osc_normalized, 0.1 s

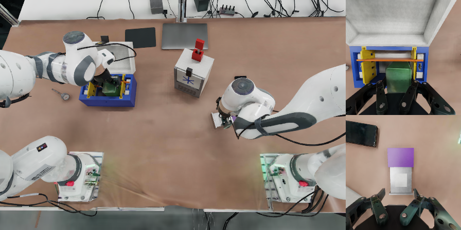R 258 -198 62, 0 0 -100, -98 -20 0, 85. L 406 376 133, -1 2 -100, 1 -100 -2, 65. Camera -16 32 933, 31 2 -95, 0 -100 -2

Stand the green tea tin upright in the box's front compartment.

[0.000, 0.000, 0.000, 0.000, 0.000, 0.000, -0.99, -0.001, 0.002, -0.001, 0.000, 0.000, 0.000, 0.40]
